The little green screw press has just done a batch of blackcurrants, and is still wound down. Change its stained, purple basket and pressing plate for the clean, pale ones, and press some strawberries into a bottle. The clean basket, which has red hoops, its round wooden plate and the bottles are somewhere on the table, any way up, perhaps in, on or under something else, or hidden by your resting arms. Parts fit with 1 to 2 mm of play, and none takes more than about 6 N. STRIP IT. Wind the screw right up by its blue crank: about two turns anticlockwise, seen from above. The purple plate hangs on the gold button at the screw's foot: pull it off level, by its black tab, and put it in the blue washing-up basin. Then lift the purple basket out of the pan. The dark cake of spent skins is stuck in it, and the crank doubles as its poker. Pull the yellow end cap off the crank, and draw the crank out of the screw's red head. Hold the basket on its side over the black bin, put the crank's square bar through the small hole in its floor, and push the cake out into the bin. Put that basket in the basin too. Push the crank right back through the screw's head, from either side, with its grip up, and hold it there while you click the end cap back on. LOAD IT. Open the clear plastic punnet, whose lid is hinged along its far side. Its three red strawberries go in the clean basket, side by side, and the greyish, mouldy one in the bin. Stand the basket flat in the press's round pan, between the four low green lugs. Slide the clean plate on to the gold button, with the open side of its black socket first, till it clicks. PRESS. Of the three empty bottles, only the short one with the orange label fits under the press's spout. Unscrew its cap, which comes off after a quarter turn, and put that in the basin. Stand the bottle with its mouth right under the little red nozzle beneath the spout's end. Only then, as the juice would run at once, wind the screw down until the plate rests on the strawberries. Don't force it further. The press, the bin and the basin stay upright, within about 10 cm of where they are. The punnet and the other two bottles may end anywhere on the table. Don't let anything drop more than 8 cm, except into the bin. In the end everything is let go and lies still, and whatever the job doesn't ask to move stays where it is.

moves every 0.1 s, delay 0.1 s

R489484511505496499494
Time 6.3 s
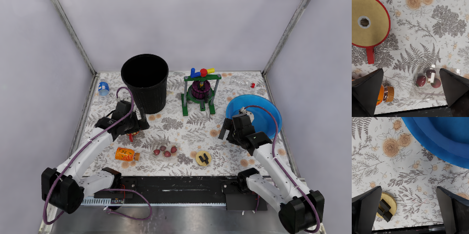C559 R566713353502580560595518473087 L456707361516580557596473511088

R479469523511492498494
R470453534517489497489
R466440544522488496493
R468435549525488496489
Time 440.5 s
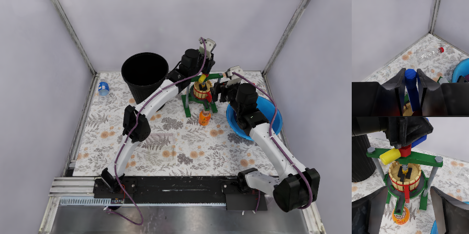C559 R547663392467516593594499534069 L544663429568510573573500432018

L479499501
L484499497499503500490
L490499496499503500490
L492499494499504500490
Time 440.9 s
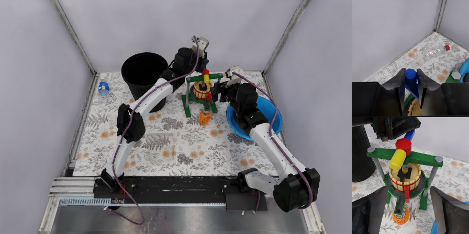C559 R547663392467516593594499534069 L537662430566511574574500433018

L494499493499504500490
L493499492499504500490
L496499492499504500490
L497499491499504499490
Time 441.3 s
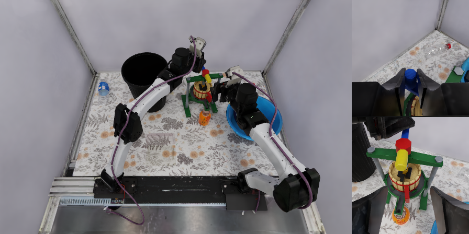C559 R547663392467516593594499534069 L535662429566512574575500434018

L497498491500504499490
L498498491500505499490
L500499492499505499490
L503499493499505499490
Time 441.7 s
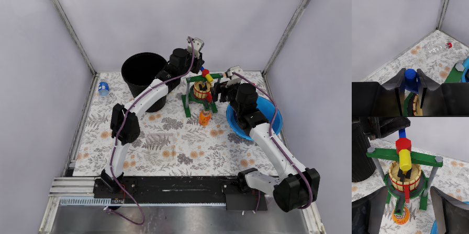C559 R547663392467516593594499534069 L533662428566511575575500434018

L504499494499505499490
L504499494499505499490
L503499494499505499490
L503499494499504499490
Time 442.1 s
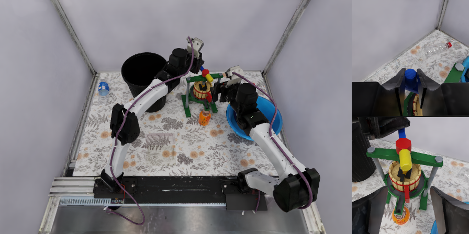C559 R547663392467516593594499534069 L533662428567511574574500433018

L503499494499503499490
L504499495
L504499496
L505499496
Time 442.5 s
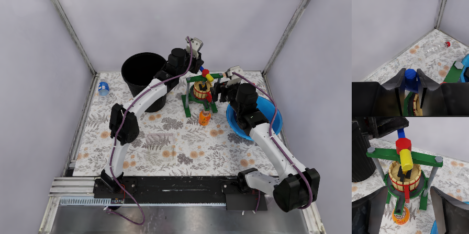C559 R547663392467516593594499534069 L532662428567512573574500432018

L504499496
L503499497
L502499498
L502499498
L502499498
L502499498
L502499498
L502499498
L502499498
L502499498
L502499498
L502499498
L505499499
L509499500
L508499500
L511499501
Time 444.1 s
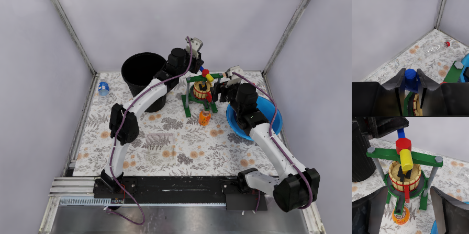C559 R547663392467516593594499534069 L532662428567512573573500432018

L514499502
L516499503
L519498504
L521498504502501498490
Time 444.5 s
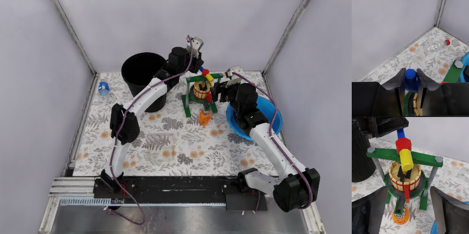C559 R547663392467516593594499534069 L533662428567514573573500432018

L520498503503501498490
L518498502503501498490
L516498501503501498490
L515498501503501498490
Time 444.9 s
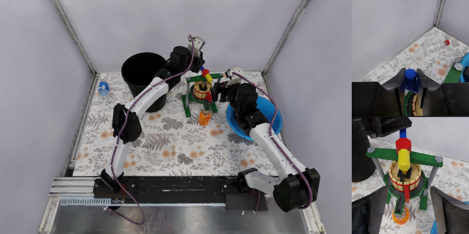C559 R547663392467516593594499534069 L534662429567515572573500432018

L515498501503501498490
L515498501503501498490
L514498501503500498490
L510498499503500498490
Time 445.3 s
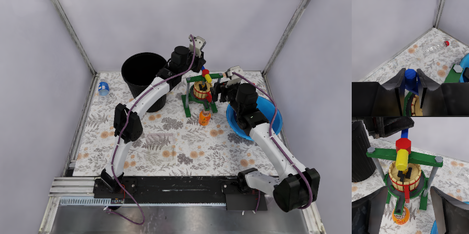C559 R547663392467516593594499534069 L536663429568513572573500432018

L506498499
L503498498
L502499498
L501499498
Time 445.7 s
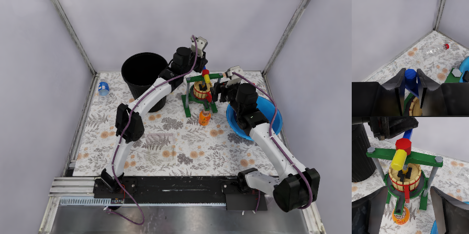C559 R547663392467516593594499534069 L537662430567512573573500432018

L501499498
L501499498
L501499498
hold
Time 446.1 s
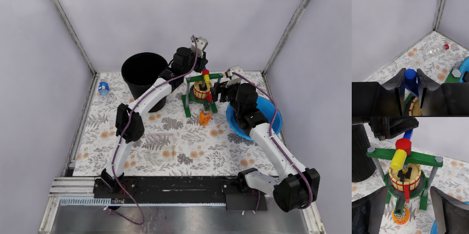C559 R547663392467516593594499534069 L538662430568511573573500432018

hold
hold
hold
hold
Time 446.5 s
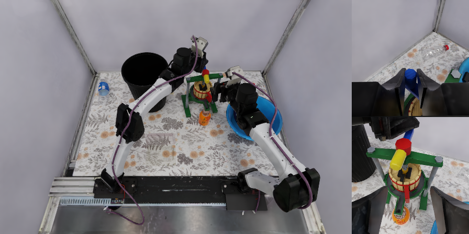C559 R547663392467516593594499534069 L538662430568510573573500432018

L499500499499500501518
L499500499499500501518
L499500499499501501517
L493499505
L486496511501496500500
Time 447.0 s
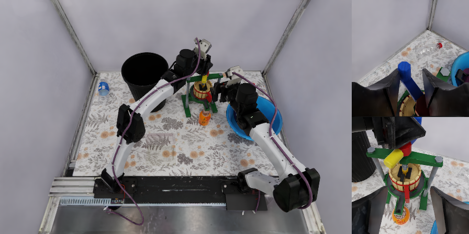C559 R547663392467516593594499534069 L543664424572513568569499427035

L482494515502494500500
L483493515502494500500
L477486508502494499500
L472477500502495499500
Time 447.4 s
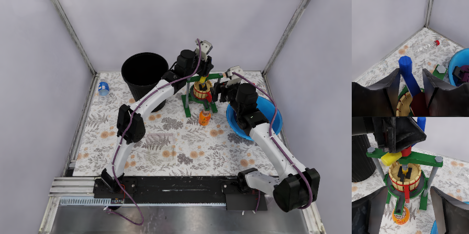C559 R547663392467516593594499534069 L542665425572514568569499428035

L468471488503496499511
L468465479503497499511
L473466479504497498508
L477471482505498498526
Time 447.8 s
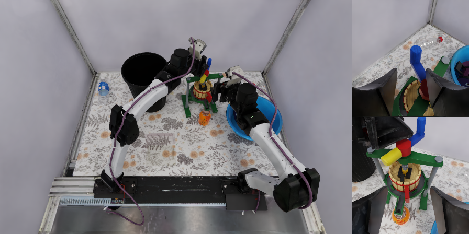C559 R547663392467516593594499534069 L533659420570515570571499429045

L480481487504498499525
L483491491503498499518
L485491494503498499500
L487489495504498499500
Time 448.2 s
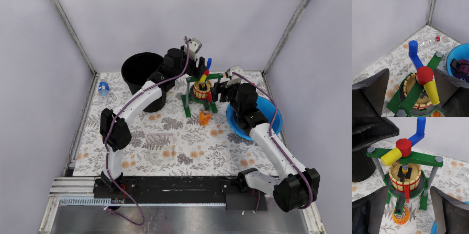C559 R547663392467516593594499534069 L529657416570516570571499430070

L488484495504498498500
L488482495505498498500
L488483495505498498500
L488485495504498498500
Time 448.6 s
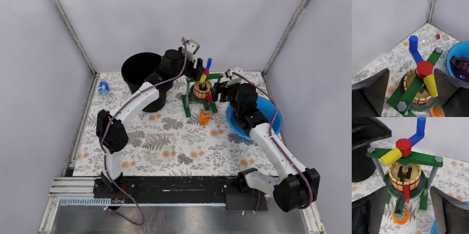C559 R547663392467516593594499534069 L527655413570516570571499430070

L490487498504498498500
L492488500504498498500
L494490502504498498500
L495491502504499498500
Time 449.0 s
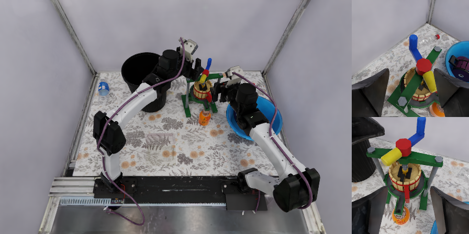C559 R547663392467516593594499534069 L525654412570515570571499430070

L495491503504499498500
L495490503504499498500
L496489502504499498500
L498490501504499499500
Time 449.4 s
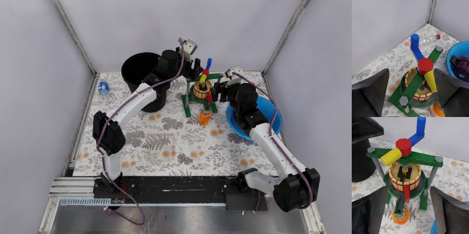C559 R547663392467516593594499534069 L524654413569514571572499430070

L500493500
L500498500
L500503501
L500504501
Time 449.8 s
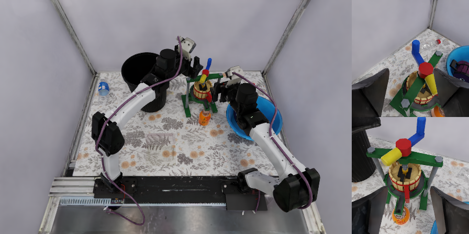C559 R547663392467516593594499534069 L524651413569511571572500430070

L500504500
L501503500
L501503500
L501503500
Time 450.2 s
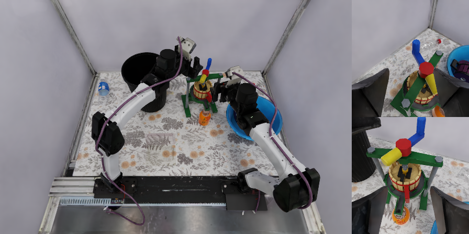C559 R547663392467516593594499534069 L524651413569511572572500431070

L501503500
L501503500
L501503500
L501503499
L501503499
L501503499
L501503500
L501502500
L501502500
L501502500
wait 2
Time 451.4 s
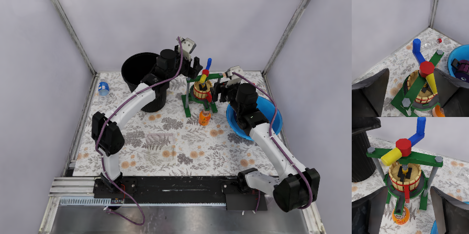C559 R547663392467516593594499534069 L524652413569511572572500431070

hold
hold
hold
hold
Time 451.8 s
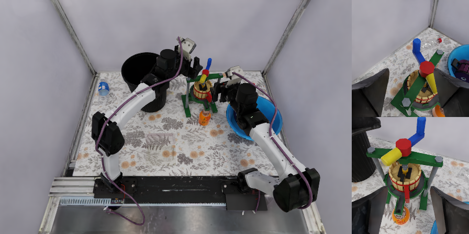C559 R547663392467516593594499534069 L524652413569512572572500431070

done
